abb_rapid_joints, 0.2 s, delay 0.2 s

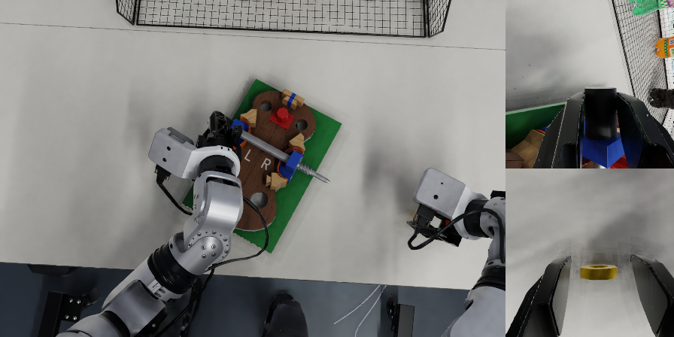R joints -65 -57 74 64 41 -18 75, 318 -251 27, 14 49 -86, 97 -26 0, 46. L joints -36 -3 -24 1 -62 -26 77, 369 72 80, 77 24 -59, 64 -23 74, 22. Camera 144 -33 823, 22 5 -97, 21 -98 0
T_ROB_R: MoveAbsJ [-64.8,-56.8,74.2,63.7,40.8,-17.5,74.6], vmax, fine, tool0;
T_ROB_R: g_MoveTo 45.5;
T_ROB_L: MoveAbsJ [-36.2,-2.7,-23.6,1.1,-61.7,-25.9,77.1], vmax, fine, tool0;
T_ROB_L: g_MoveTo 21.8;

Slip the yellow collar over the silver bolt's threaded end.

T_ROB_R: MoveAbsJ [-64.3,-53.0,74.3,70.5,40.3,-21.0,76.0], vmax, fine, tool0;
T_ROB_R: g_MoveTo 15.7;
T_ROB_L: g_MoveTo 10.4;
